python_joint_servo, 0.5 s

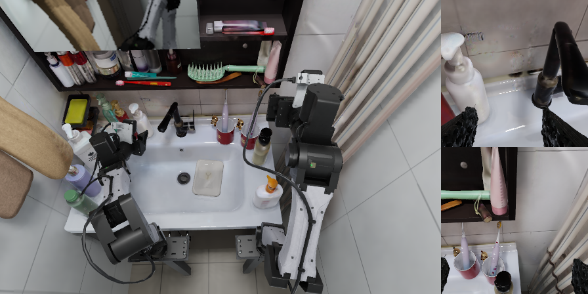R joints -10 64 108 -65 -4 -2, 265 -222 483, 93 -8 -37, -9 -100 0, 94. L joints 28 75 39 10 40 16, 377 261 197, 91 -27 -32, -27 -96 2, 49. Camera -160 -32 946, 53 -1 -85, -2 -100 -1
right.servo_j([-0.174, 1.119, 1.882, -1.141, -0.069, -0.037])
right.gripper.move(0.094)
left.servo_j([0.482, 1.305, 0.688, 0.179, 0.705, 0.282])
left.gripper.move(0.049)

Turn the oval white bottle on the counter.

left.servo_j([0.450, 1.197, 0.655, -0.046, 0.949, 0.464])
left.gripper.move(0.050)
